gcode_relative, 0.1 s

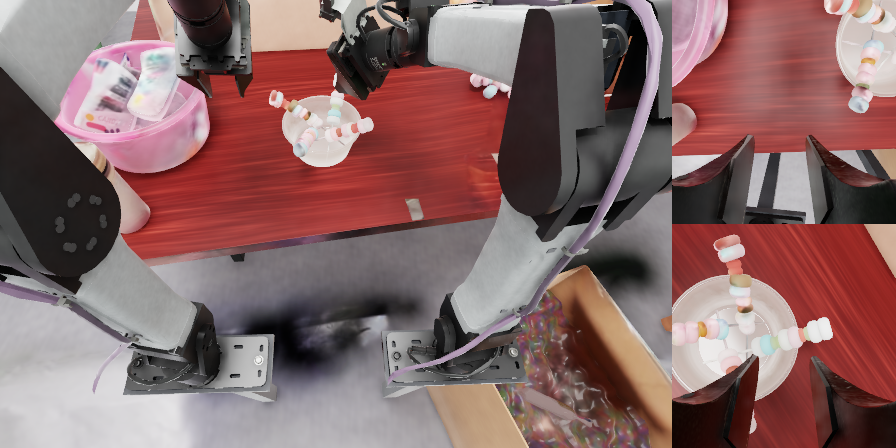R 454 -41 167, 54 66 -52, 84 -48 26, 42. L 355 146 226, 48 9 -87, 6 -100 -7, 43. Camera -83 -3 566, 50 -3 -87, -3 -100 1

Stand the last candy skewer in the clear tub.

T1 G91 G1 X-2.7 Y-11.6 Z5.8 A-0.1 B1.4 C-1.5 S42.8
T2 G91 G1 X0.0 Y0.0 Z0.0 A0.0 B0.0 C0.0 S42.5
